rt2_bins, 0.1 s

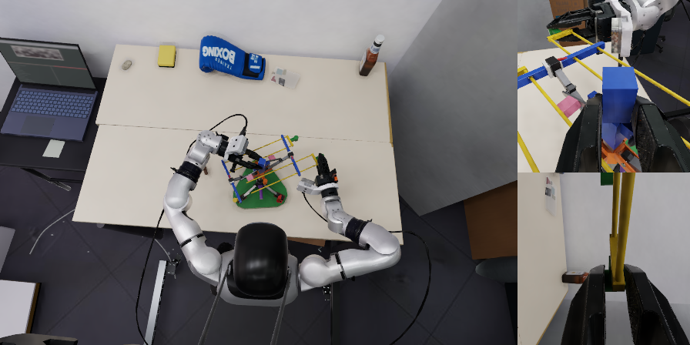R 352 -169 221, 97 22 -4, 4 2 100, 13. L 309 16 247, -24 -93 -27, -97 24 3, 19. Camera -13 14 1079, 33 1 -94, 6 -100 1

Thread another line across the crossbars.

0 127 130 128 128 128 128 255 128 128 128 128 128 128 255
